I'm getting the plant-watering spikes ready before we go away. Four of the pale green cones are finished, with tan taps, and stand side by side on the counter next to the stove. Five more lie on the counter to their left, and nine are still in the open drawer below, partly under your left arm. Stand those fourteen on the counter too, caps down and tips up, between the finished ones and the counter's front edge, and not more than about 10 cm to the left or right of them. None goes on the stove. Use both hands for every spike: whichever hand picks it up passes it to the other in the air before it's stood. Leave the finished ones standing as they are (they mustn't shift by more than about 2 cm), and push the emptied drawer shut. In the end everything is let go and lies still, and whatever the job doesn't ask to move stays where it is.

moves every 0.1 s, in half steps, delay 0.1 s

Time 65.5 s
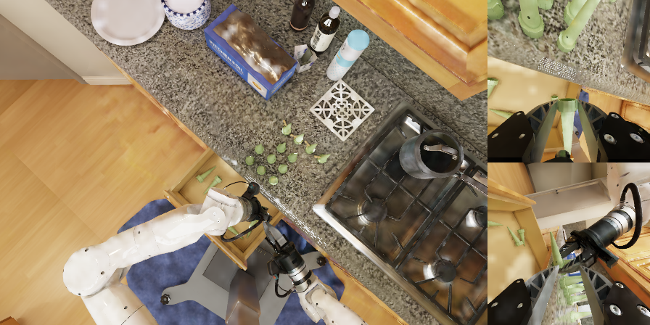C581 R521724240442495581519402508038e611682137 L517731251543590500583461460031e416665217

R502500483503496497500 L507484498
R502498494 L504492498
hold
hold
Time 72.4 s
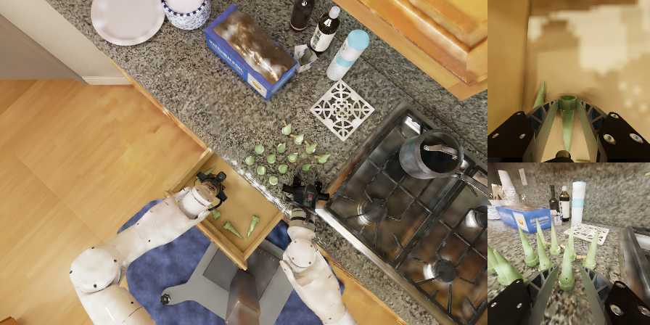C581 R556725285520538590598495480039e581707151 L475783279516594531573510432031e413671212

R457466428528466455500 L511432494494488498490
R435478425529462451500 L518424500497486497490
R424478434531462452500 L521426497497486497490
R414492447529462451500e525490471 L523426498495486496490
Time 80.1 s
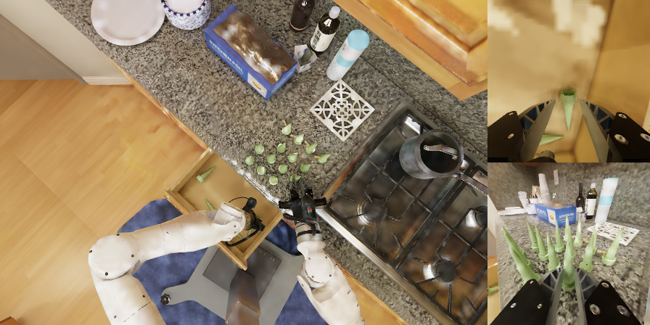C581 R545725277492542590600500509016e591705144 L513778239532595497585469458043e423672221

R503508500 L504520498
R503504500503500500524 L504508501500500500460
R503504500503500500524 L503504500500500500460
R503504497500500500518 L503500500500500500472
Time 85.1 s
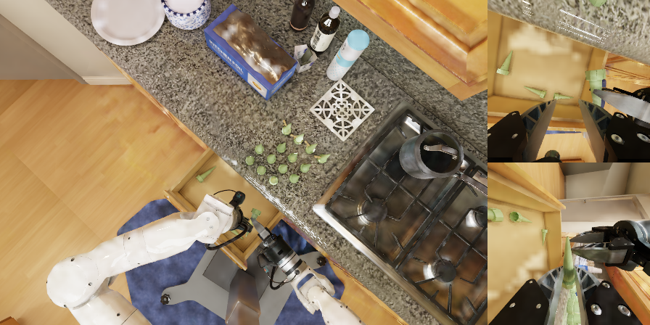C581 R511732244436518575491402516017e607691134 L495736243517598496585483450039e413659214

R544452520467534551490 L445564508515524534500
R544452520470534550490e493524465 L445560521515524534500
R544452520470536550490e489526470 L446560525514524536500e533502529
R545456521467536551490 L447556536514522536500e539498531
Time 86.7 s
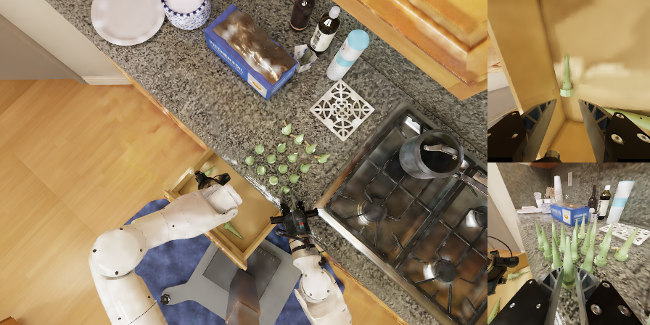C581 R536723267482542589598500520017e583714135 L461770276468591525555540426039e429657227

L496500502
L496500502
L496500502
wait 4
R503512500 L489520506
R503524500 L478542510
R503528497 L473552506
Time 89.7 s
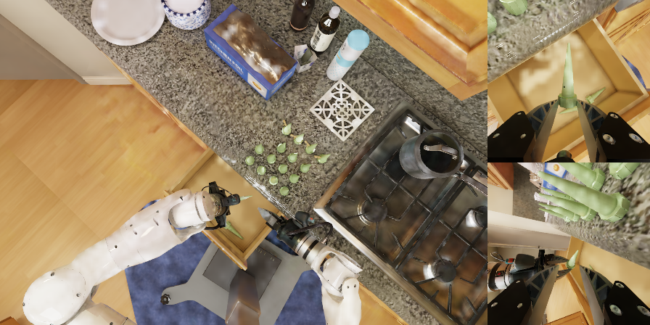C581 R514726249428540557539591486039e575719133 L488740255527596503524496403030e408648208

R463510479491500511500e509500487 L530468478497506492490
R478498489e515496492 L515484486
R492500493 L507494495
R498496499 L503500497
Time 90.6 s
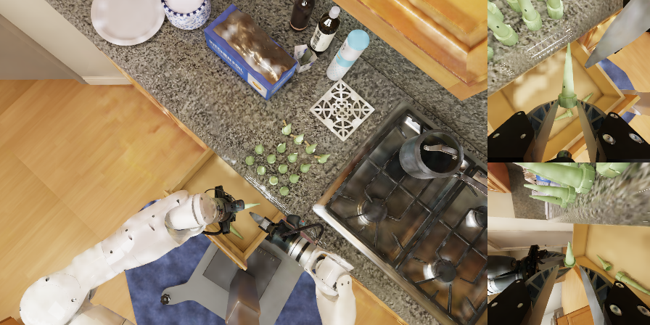C581 R508727246424536554530593480039e575719132 L493734251533594499519492402030e407648207

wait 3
R487508512
R471518525503500500500
R462520528503500500500
R465522525e496494523
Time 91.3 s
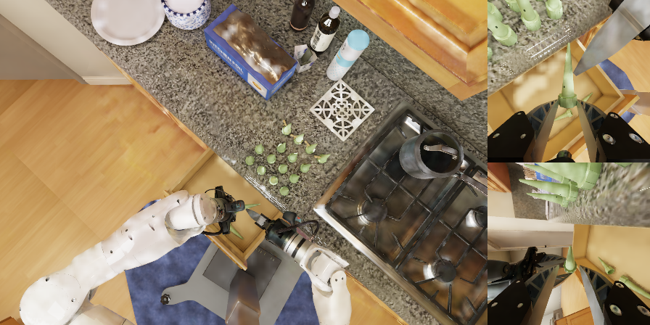C581 R504729249424536555531593481039e573719134 L493734250533594499519492402030e407648207

R477512517500502500491e508492518 Le504478501
R489510509500500497491 Le506470500
R496506505500500497466 L496502502
R497502503500500500470
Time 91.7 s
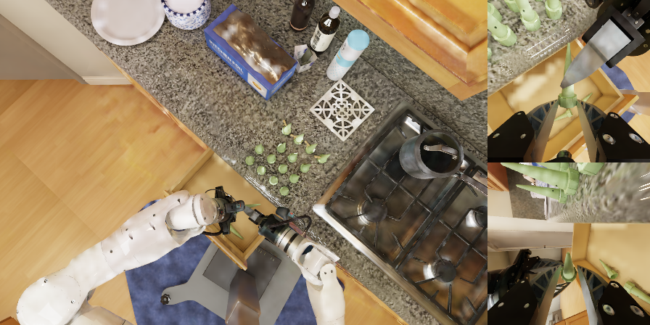C581 R500732252425537555531593481024e573719137 L493734250533594499518492402030e407645207

R496500502500500503484
R496498502502500501484e507496501 Le506476500
R497498500500500500484e507496501 Le506476500
R496498499
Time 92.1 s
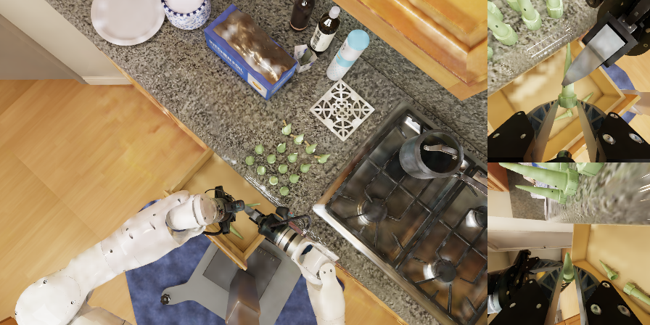C581 R500732252425536555531593481017e573718137 L493734251533595499519493402030e408643207

L501500498498500499514
L501498498498500499511
L497496497499506502508
L487496499499512507500e529434509
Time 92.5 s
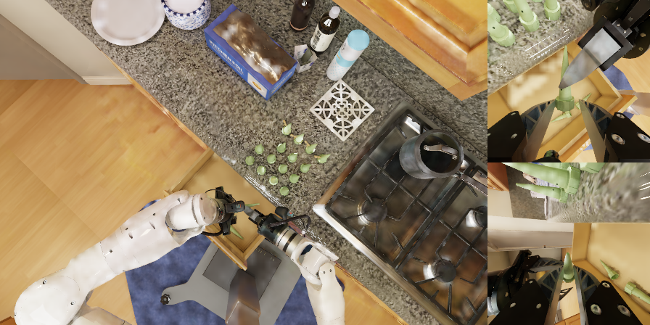C581 R499732252425536555531593481017e574718137 L494734250533594498517491402040e409641207

R524494503501500490490e527486505 L488518492494522510500e553426527
R546486505504502480490e542478510 L488542487491528513500
R580458506509502463490 L488554487491530516500
R595440495508500451490 L492550491491530516500
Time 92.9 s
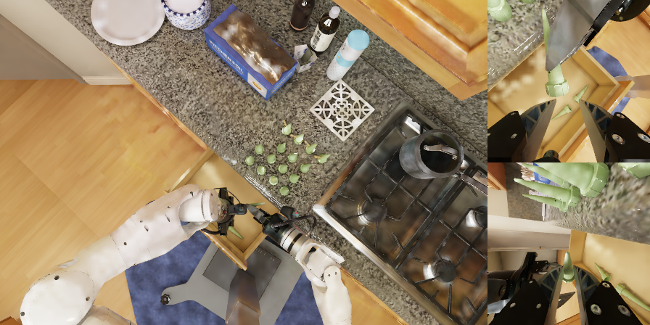C581 R506730252430544556541589482017e579715139 L492739247525596488500488401040e419631213

R607424502510502448490 L494550489491530516500
R605428504512502447490 L494552492493530515500
R606432512512502447490 L494552492493530515500
R606436518510502448490 L494550492493530515500
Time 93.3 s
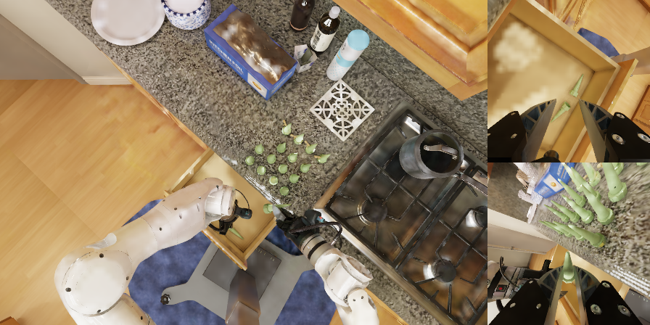C581 R529717253452564560572568486017e591704144 L491749243510597477479480404040e434629223

R610448532510502448490 L494550492493532515500
R612460544509502447490 L494550492493532515500
R607496563507504446490e528428532 L494550492493530515500e566534528
R595524577509504447490e515442532 L495550493491530513500e564538524
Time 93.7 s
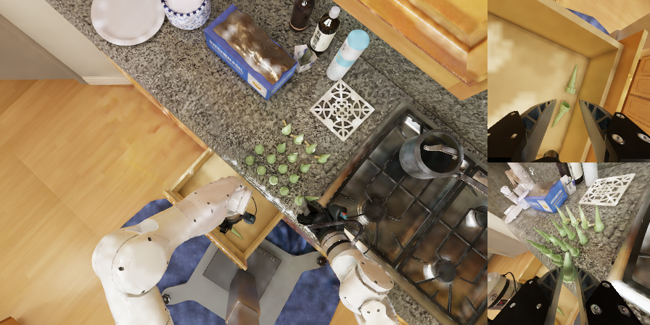C581 R551708261480572566593536489017e597691152 L490760240493595471459470414040e450632230

R570560572506502450490 L497548492492530512500
R543578566505502454490 L495546496495528512500
R519568543501500472490 L497532497495520509500
R510550522499502489490e498484511 L499520502498512506500
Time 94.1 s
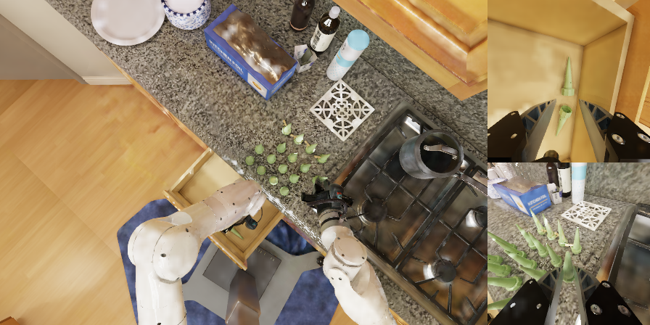C581 R563719275506571570599503489017e596686158 L489769237478592468445461426040e462639233

R509522511e506482505 L499508507
R509504502 L500502506
R507498501 L502500507
R506500500 L502500507
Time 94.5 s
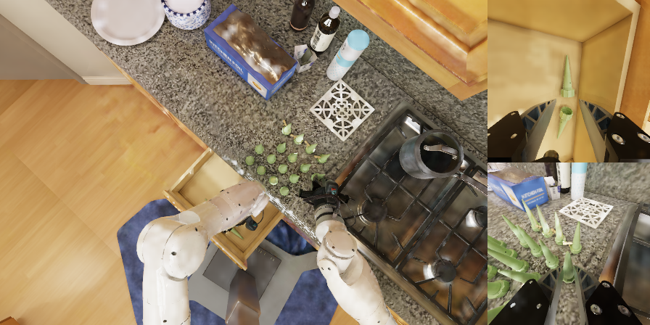C581 R564723277508571570599500488017e596684159 L488771237475591468443459429040e465641234

R506500500 L500500506
R506500500
hold
hold
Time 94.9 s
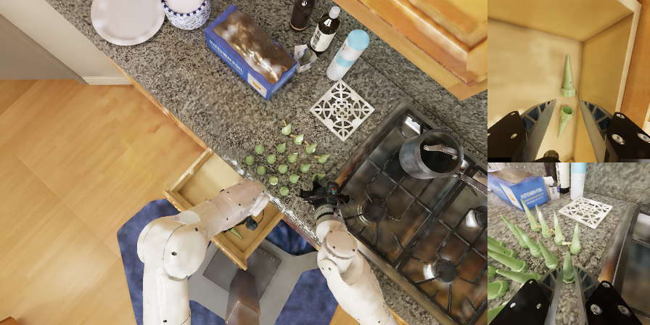C581 R564723277509571570599500488017e596684159 L488771237475591468443460428040e465642234

hold
R500510500 L494520495
R500520500504500498490 L486540488501496498500
R501526498 L480548480
R498524496 L480548477
R498512499e508490497 L486534483
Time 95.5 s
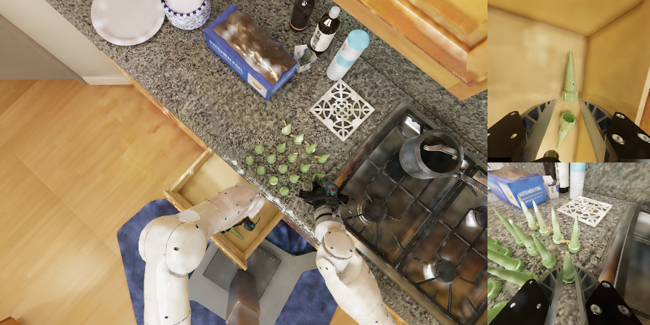C581 R565726278509569572599500488017e596685158 L486778236477592469444461427040e465645234

R498510499e510488498 L491518489
R500502500500500500523 L497508497500500500461
R498504499502500501523 L496504499499500502461
R500504500502500501517 L497502500500500500472
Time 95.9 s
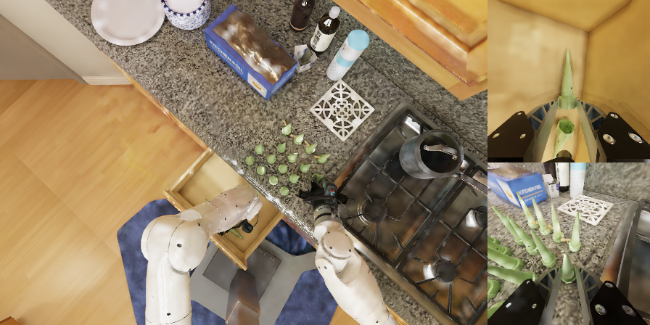C581 R565728278509569572599500488029e597684158 L485782234476592468444460427030e465647235

R498504499 L500502500500500500472
R493492483499500510500 L505484504498492496472
R489480470499504520500 L508464509495484490490
R471468448500506534500 L521430518490474481490
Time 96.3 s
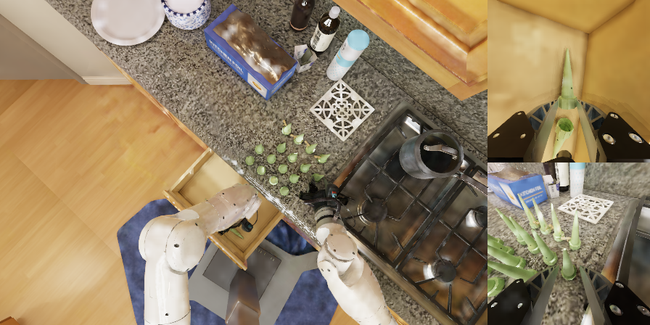C581 R565727275506570572599505487039e599685155 L485780234479592466446461426030e462646234

R451462428501508548500 L531406522488466474490
R441468422501508554500 L542398528488462471490e404476480
R434472424501508554500 L547398525487462473490e412490477
R425480425499508552500 L553400525487460473490
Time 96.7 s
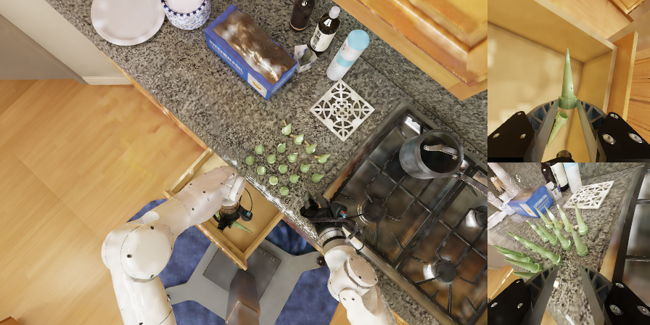C581 R555720261486568572590539480039e604689144 L491761238506589455459461417030e446641231

R423484428501508551500 L556400524488462471490
R417490431499508552500 L557404520488462471490
R417492434499508552500e478554431 L561404516488462471490
R419492441499508550500e471556433 L561408506490468475490
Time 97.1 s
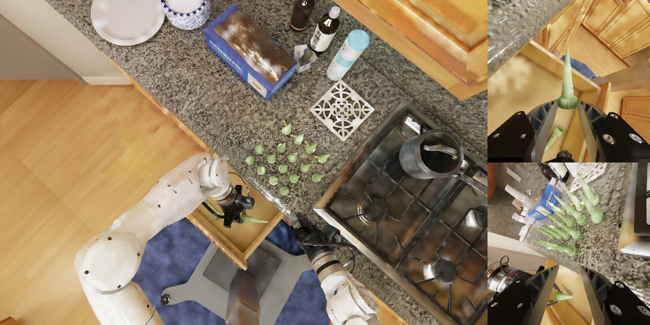C581 R540717247466559573567570474039e604697130 L503741243537580454477460412030e432640226

R422494443499508550500 L561412503490472478490
R446494461500504534500 L547436501493484486490e475510486
R467498474499502520500 L528460501498496496490e490506496
R488496490501502511500 L515480497
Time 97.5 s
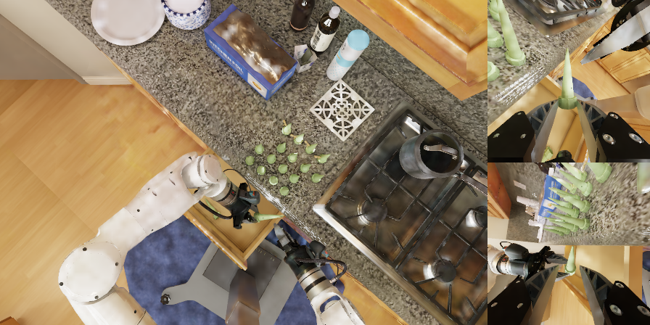C581 R527716237454548575543586471039e599705119 L513726244554572457487457411030e425640222

R494500495 L505494497
L501498496
L500498497
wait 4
R488512514501500498500
R479524530500498497500
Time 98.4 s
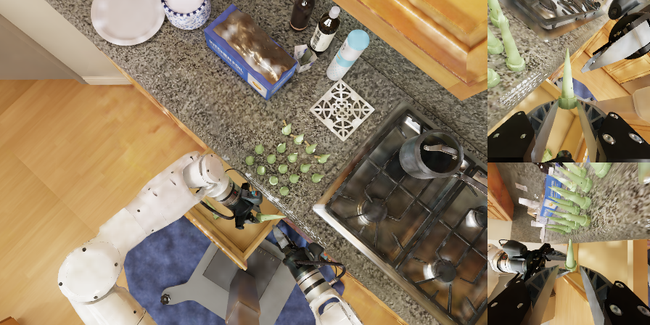C581 R525716237453546575540587471039e598706118 L515724244554572457486457411030e425641222

R480528535
R484526537
R486520525501498498491
R493512515501498498491
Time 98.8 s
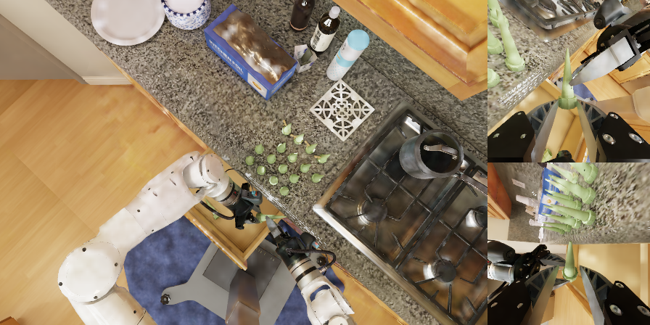C581 R520721243452546575541587472037e595709124 L515724244554572457486457411030e425641222

R499506507500500500466
R499502504500500500470
R499500502500500500484
R499500502500500500484
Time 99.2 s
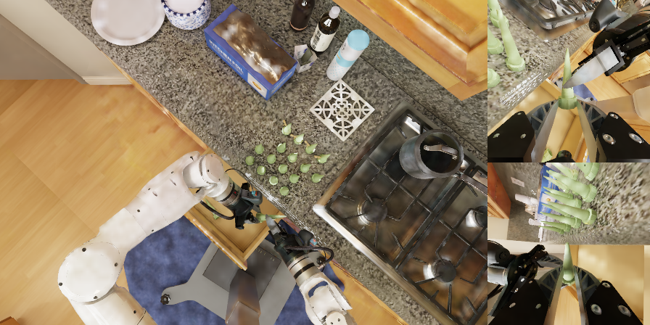C581 R520722245452547574541587472018e594709125 L514724244554572457486457411030e425641222

R500500503501500498484
R500498503
R500498500 L501500498500500500514
L501498498500500500511
L483502501503508503508
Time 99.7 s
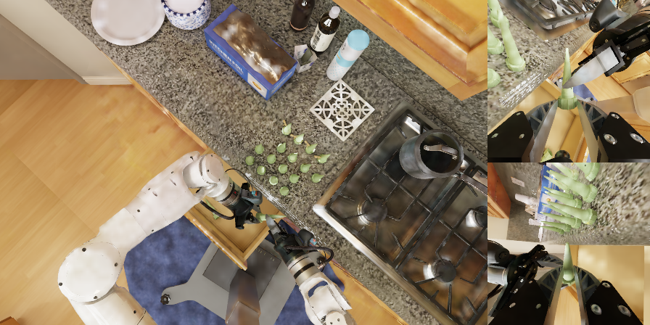C581 R520722245452547574541587472018e594709125 L515724244554572457486457411035e425640222

L465508510506518505500
R516500509501498487490 L444538512508530509500
R531498516503498476490 L427566511511540515500
R561490527507496456490 L424582508511542518500
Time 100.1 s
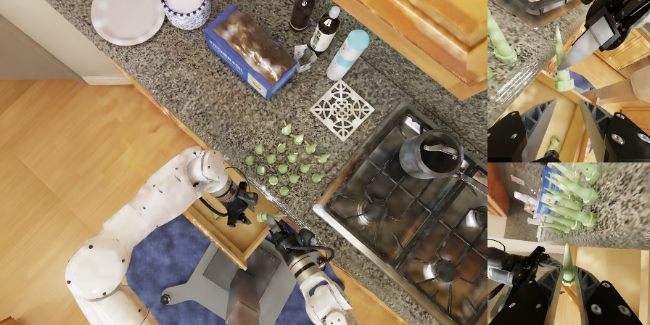C581 R522722246455549574547584473018e595708127 L506729244542576451471460413040e430640225

R581486528508494438490 L431584509511544515500
R593476536509496434490e522458548 L432586508510544516500
R589478535509494434490e515462547 L434588509511544518500
R583482545509494434490 L438588510511544515500
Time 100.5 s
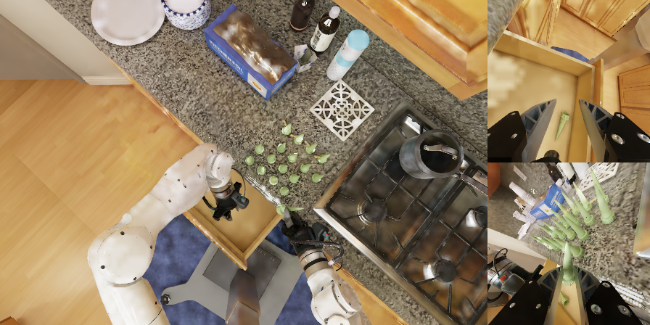C581 R538718252476560577579557480018e599700136 L492746245515584448447462424040e440642230

R582492552508496436490 L441590510511544515500
R565514556508496438490 L447586509511542515500
R552536559507496440490 L454582505509540514500
R525540538501496459490 L469560502508528509500
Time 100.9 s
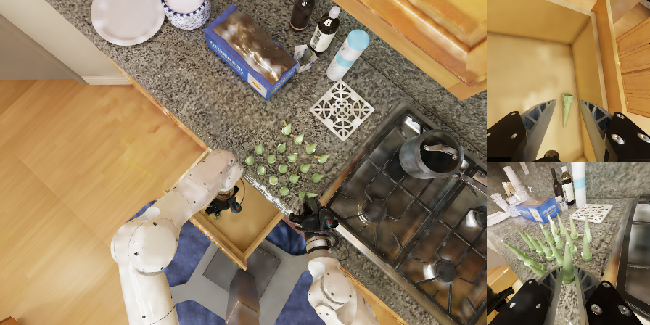C581 R553718264502559581598516487018e600693145 L480764247490588454429462441040e450647233

R514530520500498476490 L484538497505516507500
R508514509502500489490 L493518499503508503500
R504506501e493510499 L497506497
hold
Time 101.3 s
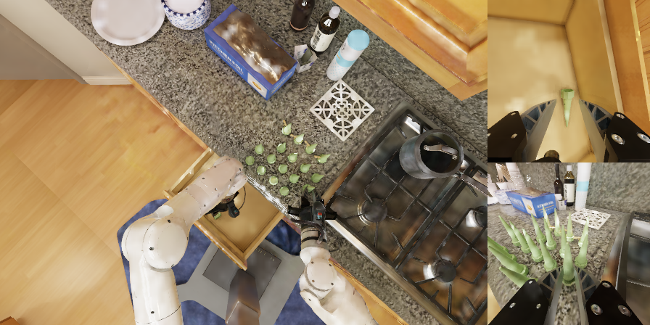C581 R556723268510557582599500488018e598692149 L477771246482589458424460448040e454650234

R500504500
L497502503
L497502503
hold
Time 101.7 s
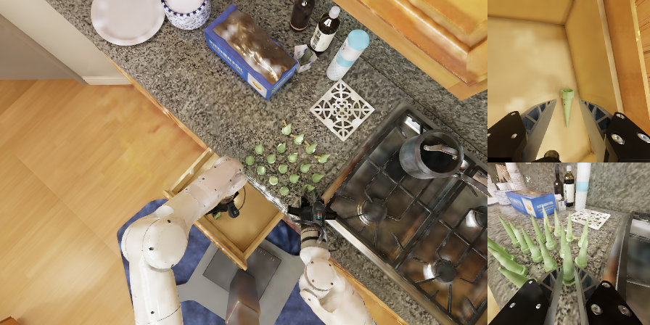C581 R556723268510557582599500488018e598694149 L477771246482589458424460448040e454650234

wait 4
R501512498 L495520496
R501524498499500502490 L489540491499502502500
R503528497 L486548483
R504520498 L490544484
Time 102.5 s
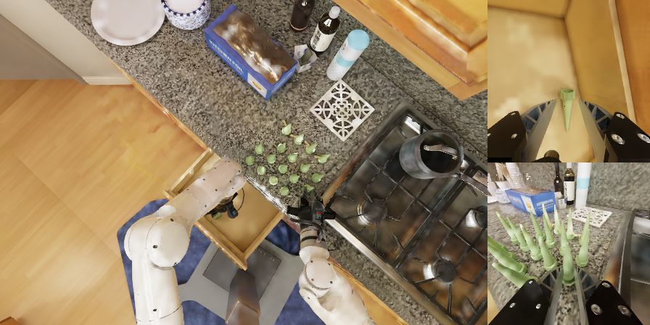C581 R556726268510557581599500488018e598694149 L476776245481589458424460449040e454652235

R504514498 L492530488
R503510500 L497518492
R503506500500502500523 L500508497500502500461
R501504498500502500523 L501504498500502500461
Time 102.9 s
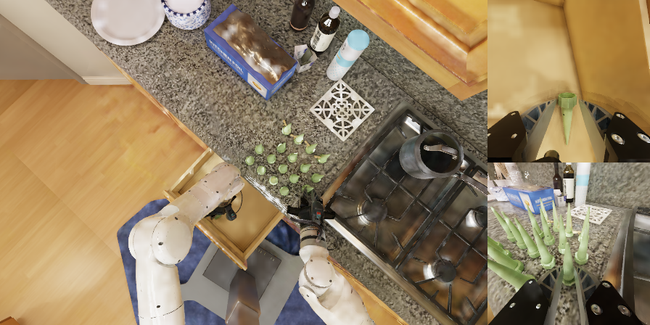C581 R556728268510557581599500488020e597695148 L475782243481589458424460449035e455656235

R498502499500500500517 L501502498500500500472
L501502498500500500472
R495490488496496507500 L505488504504512495472
R494482473495492515500 L508474509509522492490
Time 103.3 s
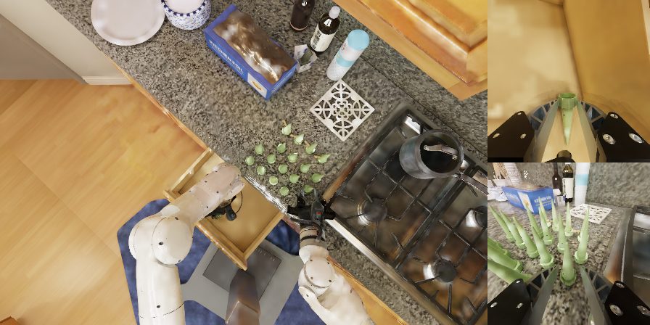C581 R556728267509558581599501488039e598695147 L474782244481589459423461450030e455654235

R480464456495486524500 L512444513516536488490
R459458441491482532500 L515426516520550483490
R438456452491480535500 L519418511521556481490e428430470
R424464463490480536500e501506490 L517418504521556481490e416444462
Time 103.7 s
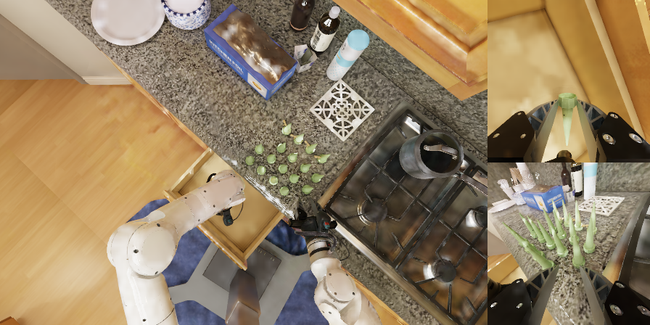C581 R550722258489563577598520498039e603693141 L476770249480596479408474471030e447642231

R416476478488480535500e490510505 L523416501521556479490
R411482489488480535500 L521416503523556480490
R413488499488480535500 L516416500521554481490
R418486506488480535500 L513416501521554481490
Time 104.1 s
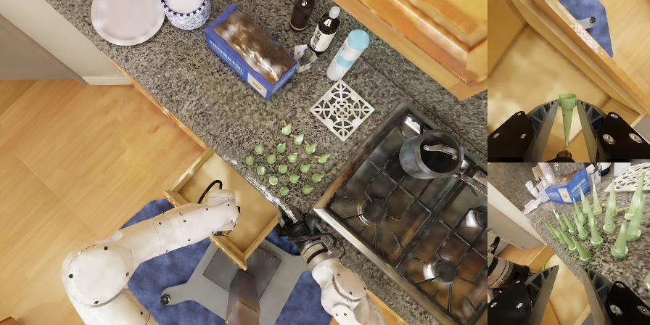C581 R531717253460562567588546510039e601694142 L479753252489599503401489509030e428635221

R417488507488482535500 L510416504523556483490
R417488507488482535500 L511416502524556481490
R414488502488480535500 L512416505523554480490e412756400
R418486503488482535500e480496533 L526412507527552484490e448630426
